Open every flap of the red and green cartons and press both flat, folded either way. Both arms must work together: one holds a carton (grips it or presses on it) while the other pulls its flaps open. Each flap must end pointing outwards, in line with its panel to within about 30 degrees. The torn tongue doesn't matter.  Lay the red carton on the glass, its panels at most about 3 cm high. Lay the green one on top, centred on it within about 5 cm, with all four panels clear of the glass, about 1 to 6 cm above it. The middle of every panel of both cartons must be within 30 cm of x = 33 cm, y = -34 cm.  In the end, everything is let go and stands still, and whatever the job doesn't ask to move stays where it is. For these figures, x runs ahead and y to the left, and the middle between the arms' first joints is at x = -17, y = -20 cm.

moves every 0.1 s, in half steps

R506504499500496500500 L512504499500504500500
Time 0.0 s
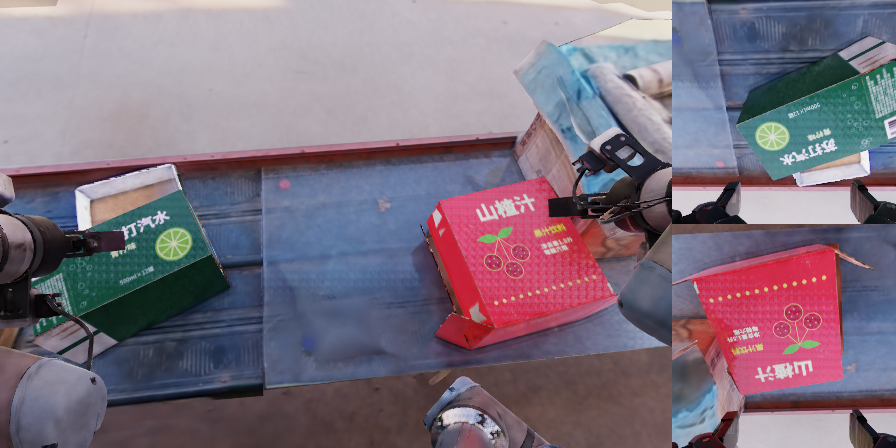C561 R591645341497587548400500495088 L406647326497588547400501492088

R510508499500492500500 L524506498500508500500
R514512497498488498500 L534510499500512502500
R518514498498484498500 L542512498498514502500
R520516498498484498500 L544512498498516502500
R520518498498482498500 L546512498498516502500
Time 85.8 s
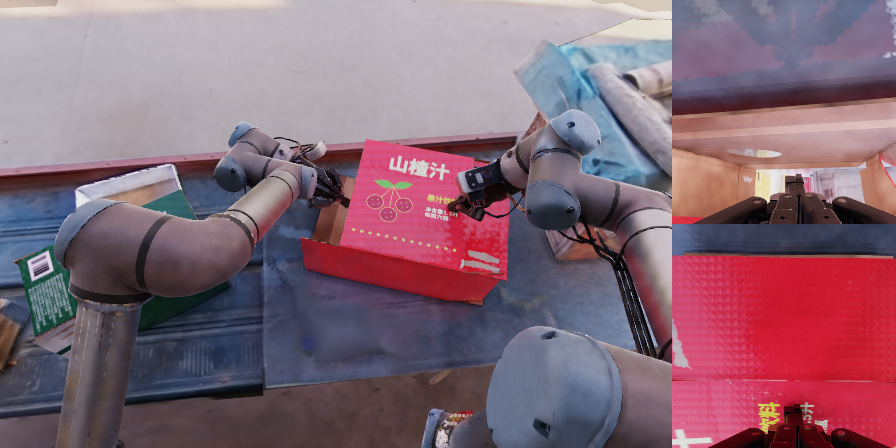C561 R561706376458590510478500402001 L507736397585536461541500591001

L546508484493500487500
L544510484493500487500
L544512482495500490500
L535504485493500489500
L529494487493500487500
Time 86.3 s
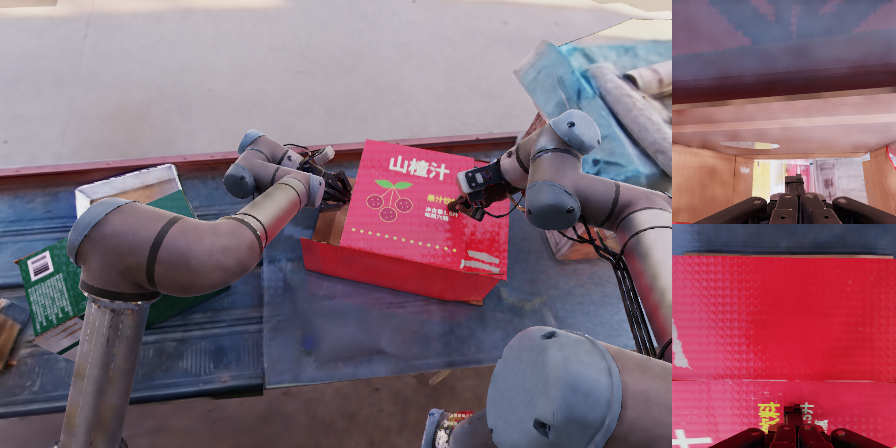C561 R561706376458590510478500402000 L514736395587530461541500591001

L521482492493500487500
L514470495493500487500
L508470497495500490500
L500474502497500492500
L490478503
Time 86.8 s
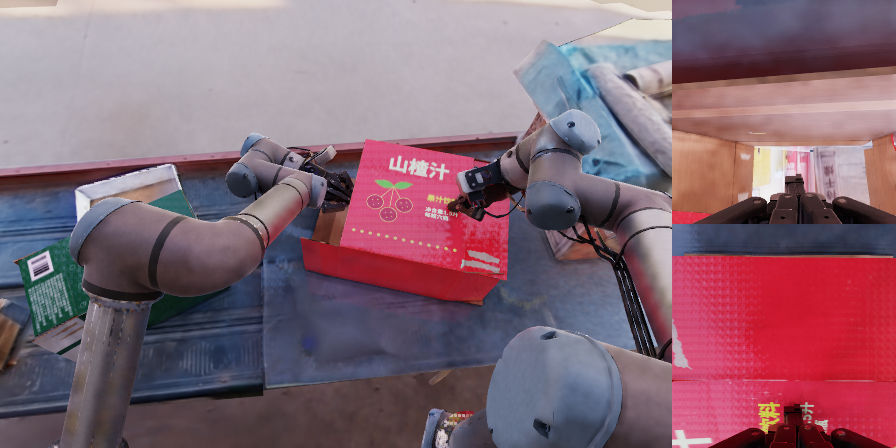C561 R561706377458590510478500402000 L515733394588524459541501591001

R498504498 L479476508
R498504498 L467478511
R498504498 L461478513
R498504498 L459478512502500502500
R498504498 L457478512
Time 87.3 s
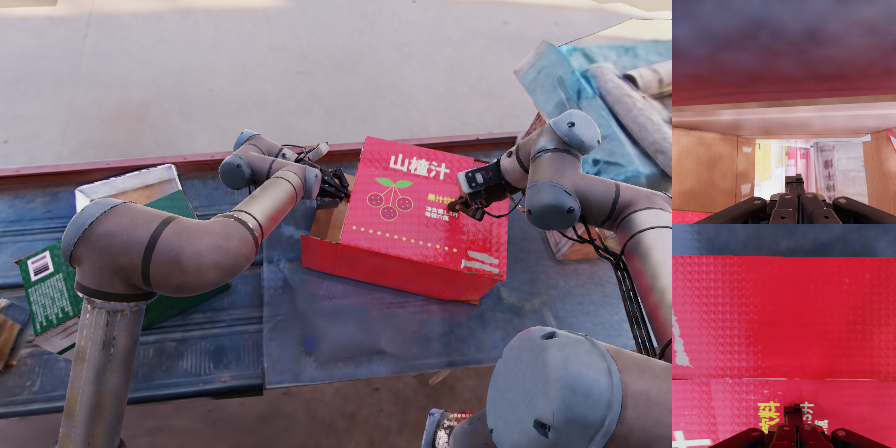C561 R561706377458590510478500402000 L511731395589523459541501591001

R498504498 L457478512503500506500
R498504498 L463480511503500506500
R498504498 L463480511505500508500
R498504498 L463480513505500508500
R498504498 L461478513505500510500
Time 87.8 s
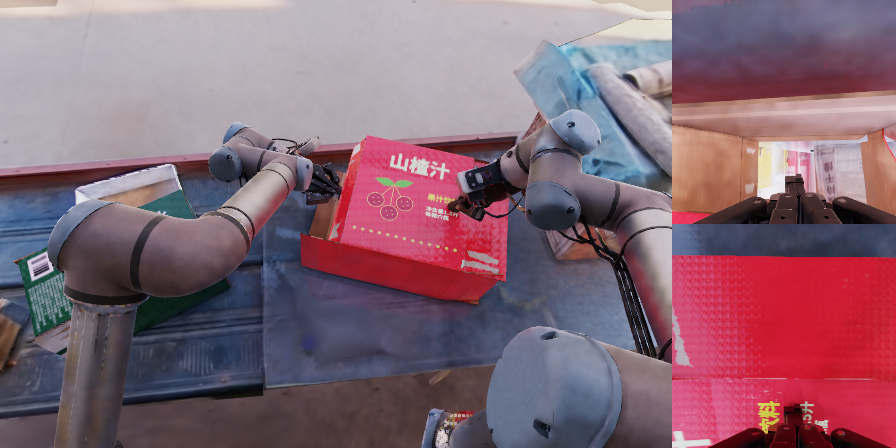C561 R561706377458590510478500402000 L505728396588527460542501591001

R498504498 L459476512505500510500
R498504498 L459476512507500511500
R498504498 L461474513507500513500
R498504498 L463470513507500513500
R498504498 L465468511507500513500
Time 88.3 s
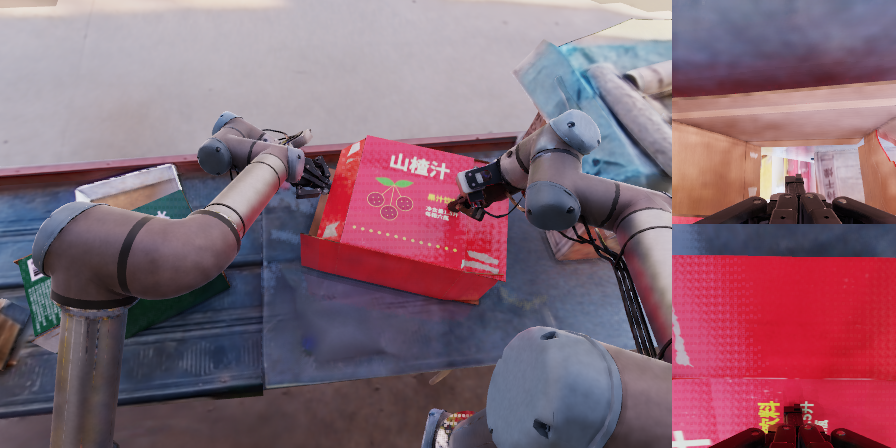C561 R561706377458590510478500402000 L499725398586533461542501591001

R498504498 L467468511507500513500
R498504498 L467468511507500513500
R498504498 L469470509507500513500
R498504498 L475472508505500510500
R498504498 L481472506505500508500
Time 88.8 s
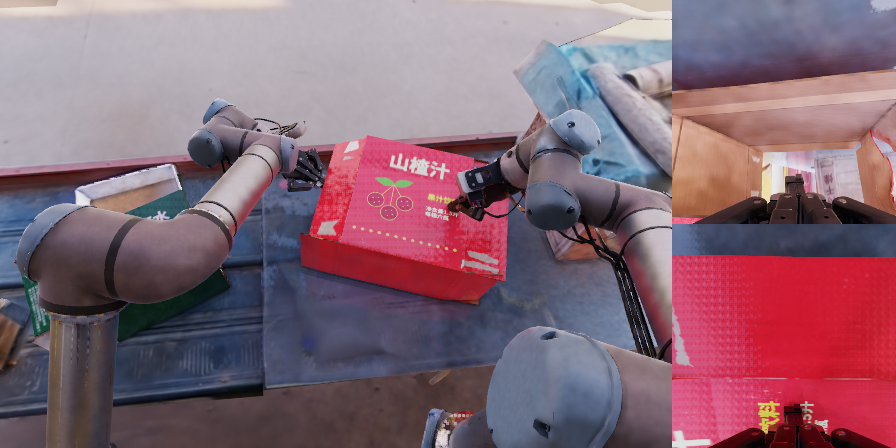C561 R561706377458590510478500402000 L495720399583540462542501591001

R498504498 L485472507503500508500
R498504498 L490474505503500506500
R498504498 L492476503503500506500
R498504498 L492478503503500506500
R498504498 L494480503503500506500
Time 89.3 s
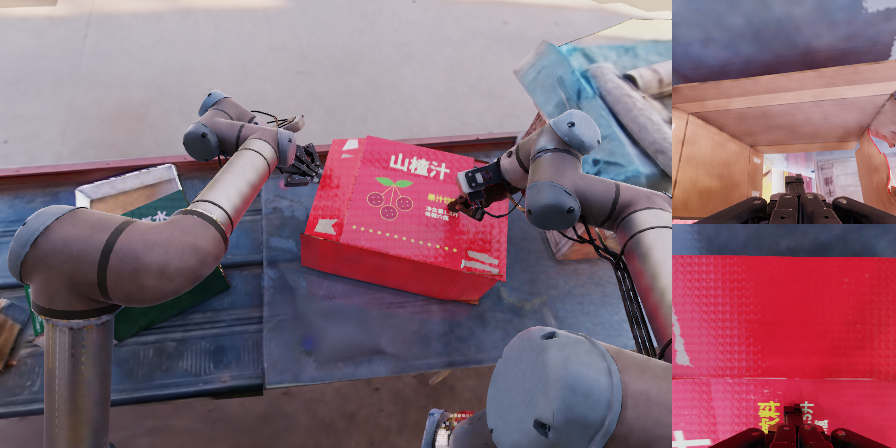C561 R561706377458590510478500402000 L493716400582543462542501591001

R498504498 L494482503
R498504498 L496484504
R498504498 L496484504
R498504498 L496486504502500502500
R498504498 L496488502
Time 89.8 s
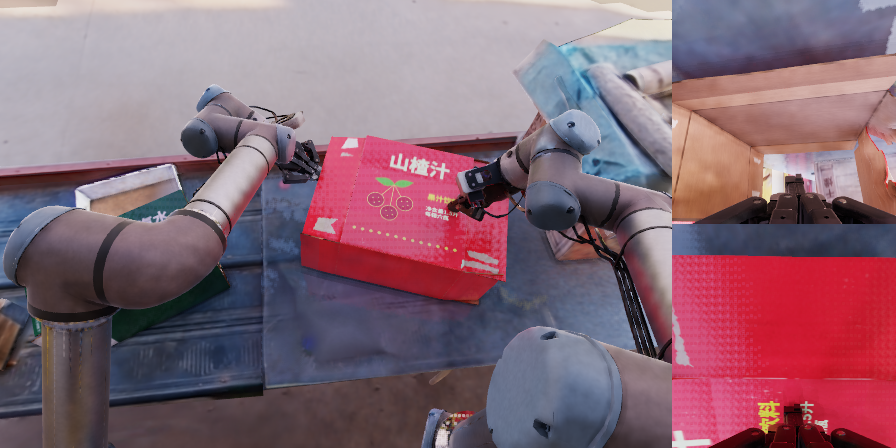C561 R561706377458590510478500402000 L492714400581545463542500591001

R498504498 L496488502502500504500
R498504498 L496490502
R498504498 L496490502
R498504498 L496490502
R498504498 L498490502
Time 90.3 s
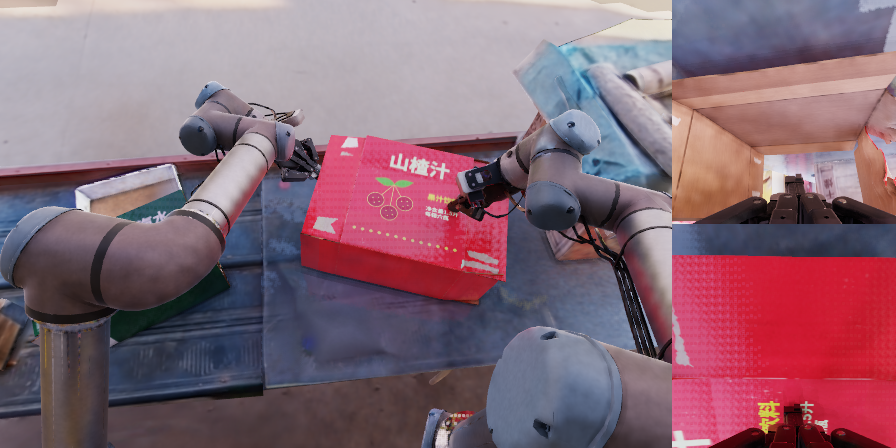C561 R561706377458590510478500402000 L492713400580546463542500591001

R498504498 L498492502502500502500
R498504498 L498492502
R498504498 L498492502
R498504498 L498492504
R498504498 L498492502502500502500
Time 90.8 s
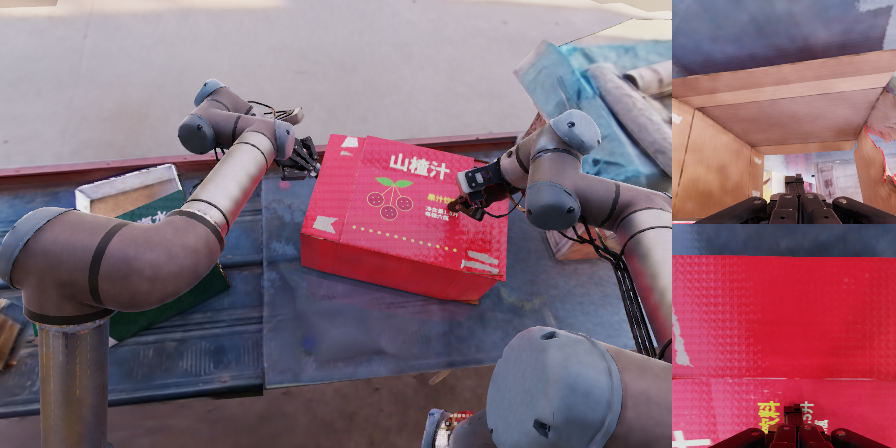C561 R561706377458590510478500402000 L492712400580547463542500591001

R498504498 L498492502
R498504498 L498494502
R498504498 L498494502
R498504498 L498496502
R498504498
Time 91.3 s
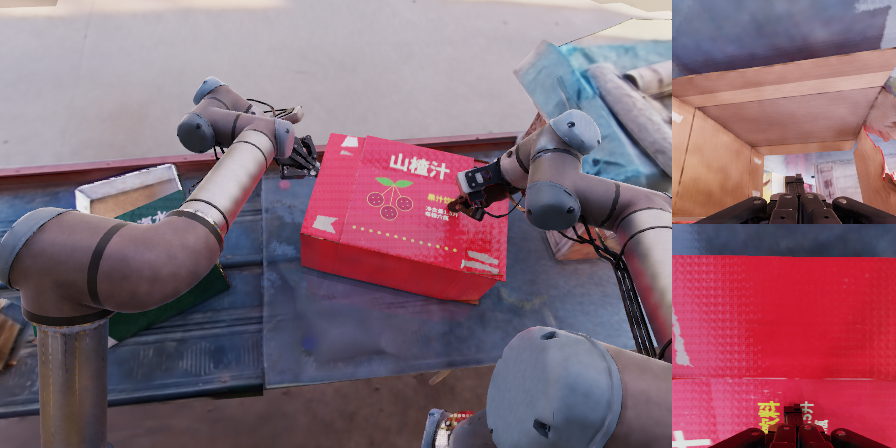C561 R561706377458590510478500402000 L491711400580548463542500591001

R498504498
R498504498
R498504498
R498504498
R498504498
R498504498 L490498503500496504500
R498506498 L479494506499494506500
R498506498 L469492509499490508500
R498508498 L461490509499488508500
R498508498 L457490510499488510500
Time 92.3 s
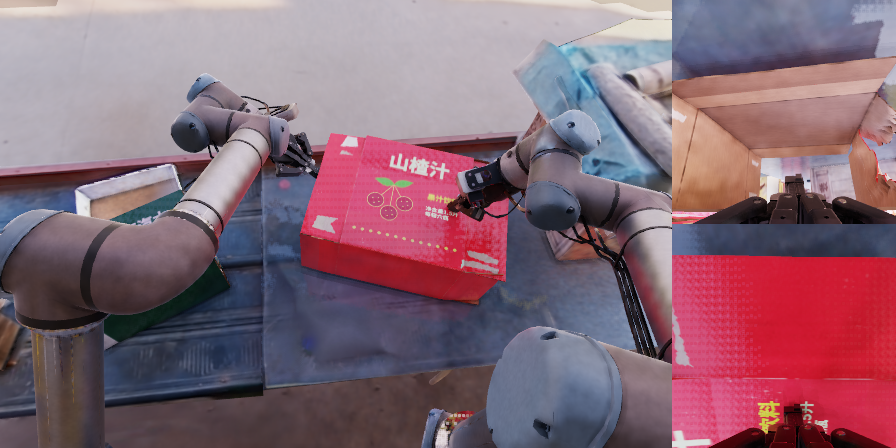C561 R561706377458590510478500402000 L488709401579550466538501592001

R498510498 L455488510499488510500
R498510498 L455488510499488510500
R499510494 L459482508499486512500
R497508488 L465474509499484512500
R496508482 L471468508499484514500
